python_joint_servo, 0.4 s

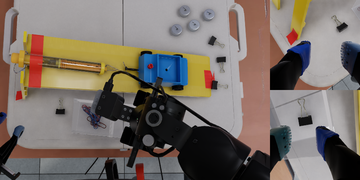R joints 34 23 -69 79 32 17 -53, 233 -28 54, 6 17 -98, 95 -32 0, 26. L joints 19 -46 10 89 -27 -24 -1, 222 217 94, 61 -41 -68, -56 -83 0, 37. Camera 204 -35 638, 16 3 -99, 1 -100 -2
right.servo_j([0.585, 0.410, -1.203, 1.371, 0.554, 0.301, -0.917])
right.gripper.move(0.026)
left.servo_j([0.337, -0.796, 0.179, 1.559, -0.475, -0.415, -0.011])
left.gripper.move(0.037)

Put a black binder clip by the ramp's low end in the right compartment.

right.servo_j([0.589, 0.505, -1.117, 1.532, 0.635, 0.216, -1.018])
